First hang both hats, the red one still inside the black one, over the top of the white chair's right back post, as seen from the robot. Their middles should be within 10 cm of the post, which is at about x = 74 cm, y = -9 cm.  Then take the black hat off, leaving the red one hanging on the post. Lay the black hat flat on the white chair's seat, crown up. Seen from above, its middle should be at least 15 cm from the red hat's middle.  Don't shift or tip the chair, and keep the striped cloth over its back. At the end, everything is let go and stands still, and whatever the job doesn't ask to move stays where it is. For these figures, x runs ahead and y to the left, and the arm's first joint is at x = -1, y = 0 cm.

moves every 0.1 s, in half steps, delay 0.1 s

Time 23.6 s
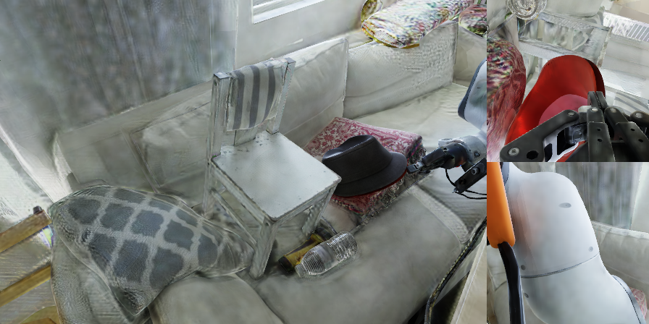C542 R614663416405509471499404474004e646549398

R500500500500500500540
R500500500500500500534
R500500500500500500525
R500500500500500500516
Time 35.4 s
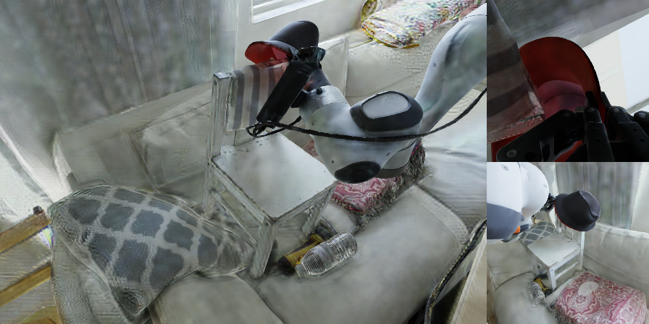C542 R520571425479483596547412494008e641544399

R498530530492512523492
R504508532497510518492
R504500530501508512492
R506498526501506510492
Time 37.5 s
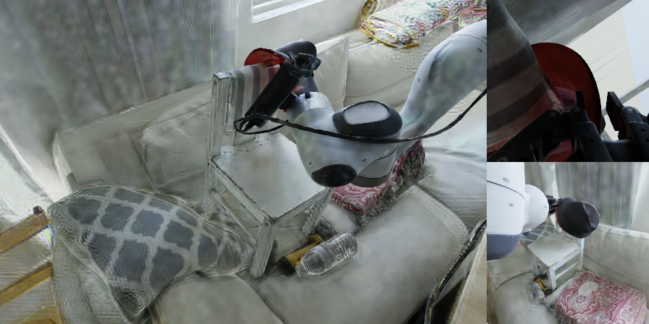C542 R520576428487485598556417495033e637553397

R502504500500498498508
R502504500
R502504500
R502504500
R502504500
hold
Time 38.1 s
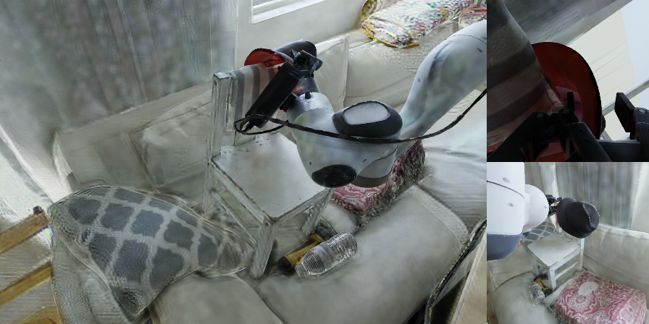C542 R520576428486485598556417495046e637553397

hold
hold
R504502468
R508506435
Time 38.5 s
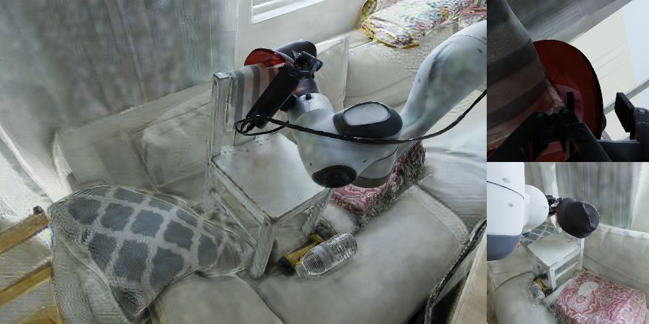C542 R520577428486486598556417495046e637553397

R518512411
R527514396e466500496
R562524417504494506500e508484503
R596530445509488509500
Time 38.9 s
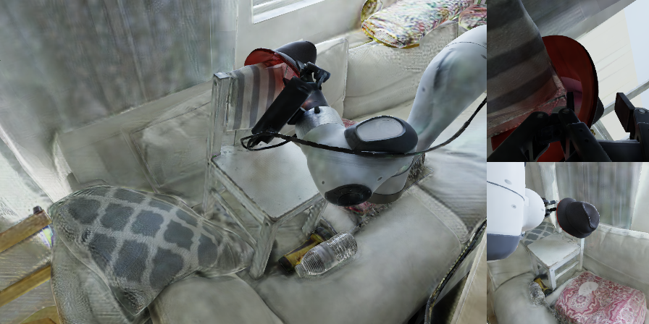C542 R523580417484487598555416497046e637553397

R627534477511482513500
R650532498511480515500
R657522511509480513500
R651510514507480512500e624394501
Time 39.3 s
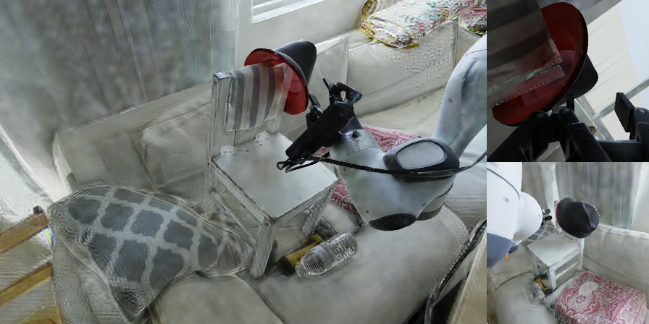C542 R540588413480482596558419497046e647549398

R640492520505482510500e620384492
R630476527505484508500
R581468516504486506500
R538468503504488506500
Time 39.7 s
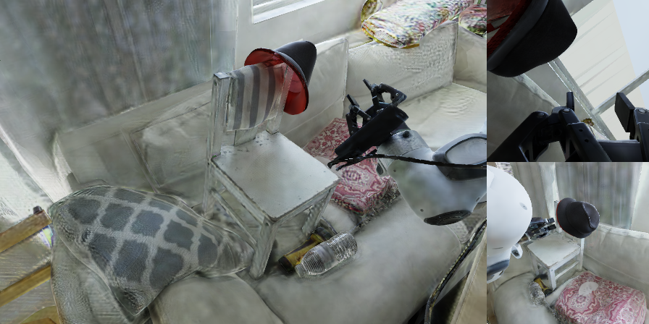C542 R564591418477480595560420498046e665538397

R501472490502488506500
R479480481503488508500
R473486482501490508500
R475488486501492508500
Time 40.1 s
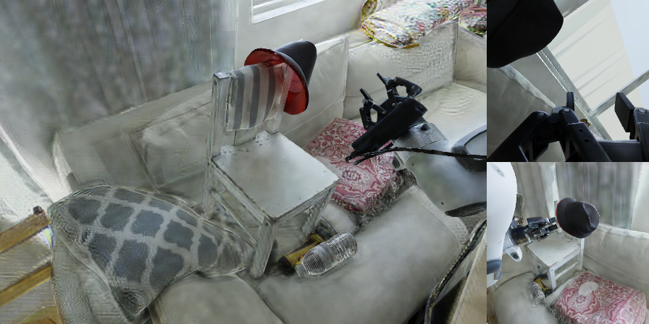C542 R569588419475480595560420499046e671531396

R479490491502494506500
R486492497502496506500
R494494502
R498496506
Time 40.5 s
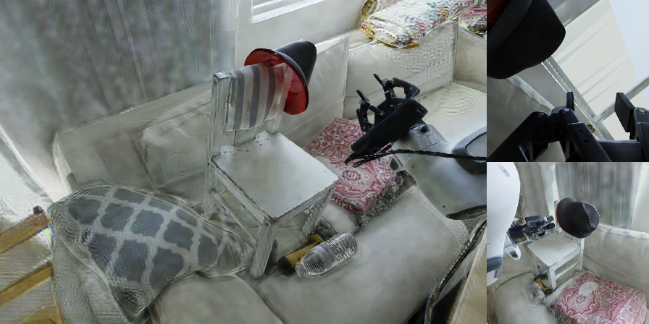C542 R566588417472479594562422501046e669530396

R501498508
R500498506
R502500504
hold
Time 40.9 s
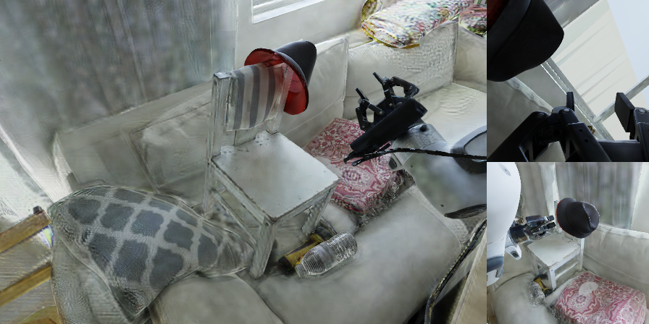C542 R566587418472478594563422500046e669530396

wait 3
R500502500e500500500
R498502502500498502500e498498500
R494506506502494506500e492496503
R489508513507488512500e486492503
R481512517509482515500e478488506
R475518520513474517500e470482508
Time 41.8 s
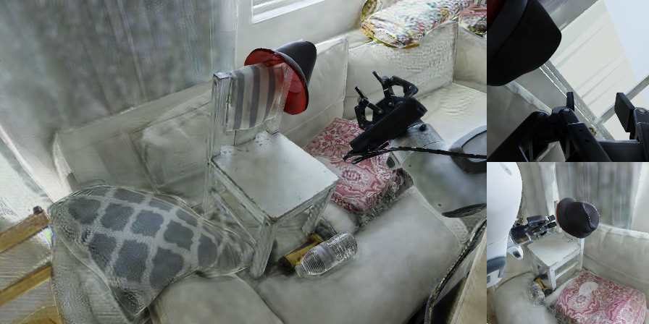C542 R566587419471475593566425500046e669530396

R469518522513468519500e465478508
R466518524515460521500e459472509
R462518527516454523500e455468509
R460518527516448523500e448466508
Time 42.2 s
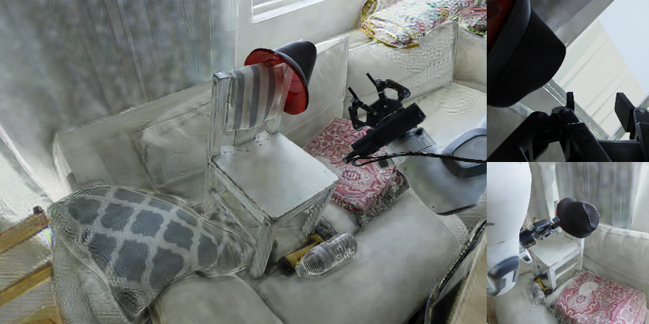C542 R562589422462466586574433506046e665528397

R458520525513442521500e444464508
R455522523513436519500e440462506
R455522523511430515500e438462504
R455524521507424510500e436460502
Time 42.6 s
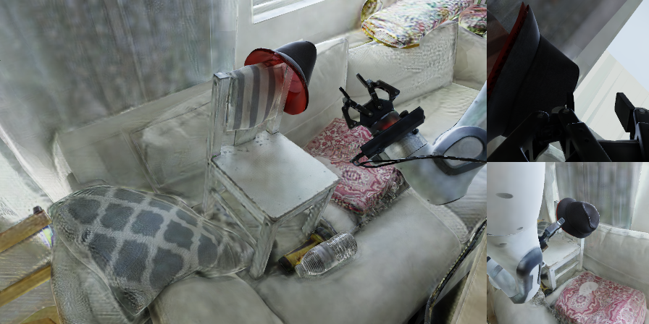C542 R558591426445454570578442523046e659524398

R457526521504420504500e436458500
R461526521500418496500e434458499
R465528520497416490500e434458497
R469530520495418480500e435460494
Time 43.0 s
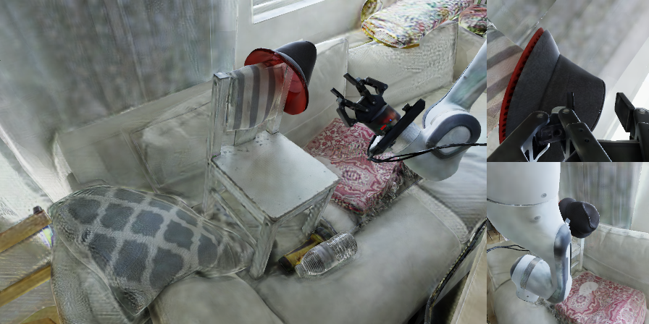C542 R553593430425449542566444550046e651518398

R476532524492420472500e435462492
R480532527490424465500e437464490
R486532531489428459500e439466488
R492530535489434453500e443468486
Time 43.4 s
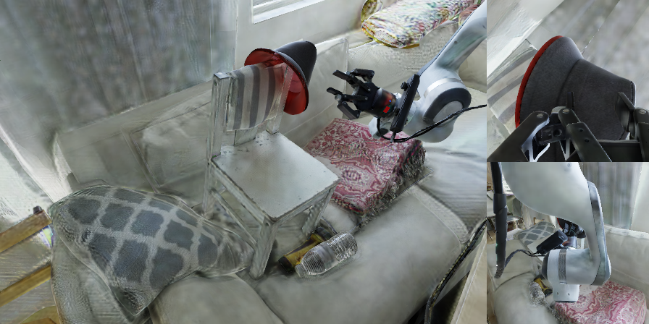C542 R550594435409459509534440572046e643511397

R499528540488442447500e445472486
R503526546488450443500e449474486
R507522550488458441500e453476485
R512518551490466441500e457480485
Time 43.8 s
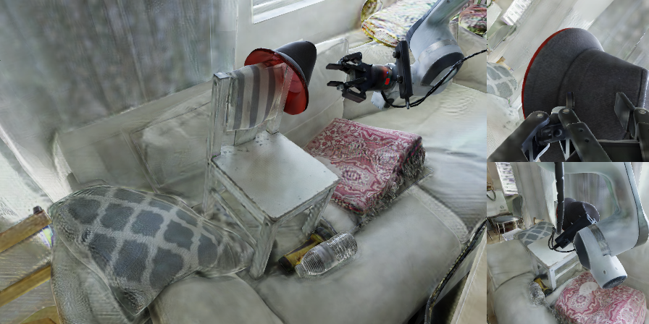C542 R549594443403483481495439579046e636505394

R514516553492474442500e461484487
R516514553492480446500e465488488
R518512551495486450500e469492490
R517512547495490454500e473496492
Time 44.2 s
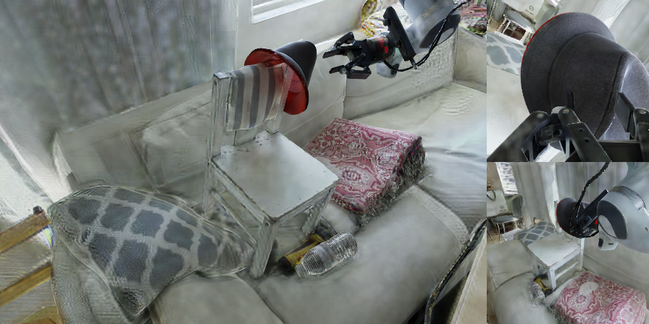C542 R550590452406509467468446578046e631499391

R517514541495494458500e477498494
R516518533496496466500e482502495
R516524523496498472500e486506499
R515532511497500480500e490510503
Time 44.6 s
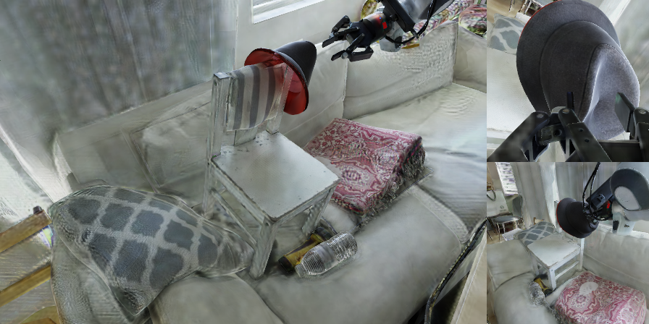C542 R551585460411527464455453576046e628496389

R512538501497500488500e492512505
R512542495495500492500
R511544491496500494500
R511544491496500494500
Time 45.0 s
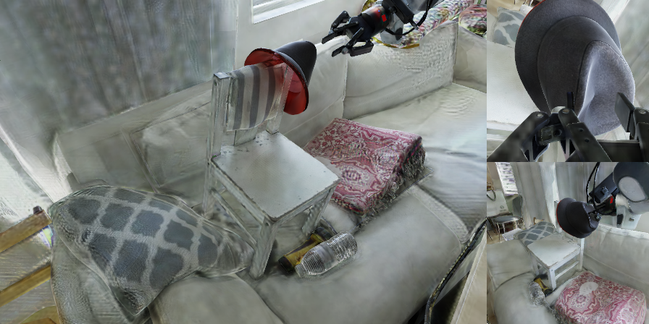C542 R551584462412531464453455576046e627496388

R511542491496500496500
R509538491
R506532494
R502520496
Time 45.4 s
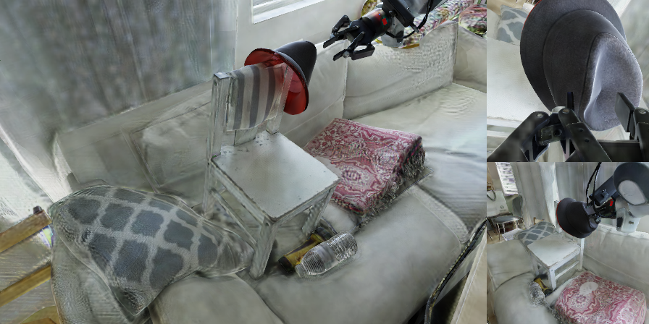C542 R553588461413532463452457577046e626497388

R500508498
hold
R498492502
R498492504
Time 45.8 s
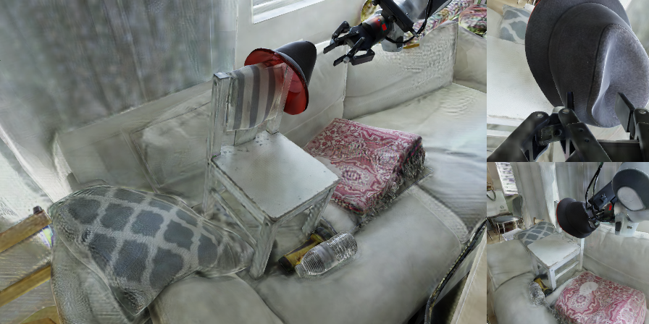C542 R553590460413532463452459577046e626498389

R498492504
R498492502
R498494502
R500496500
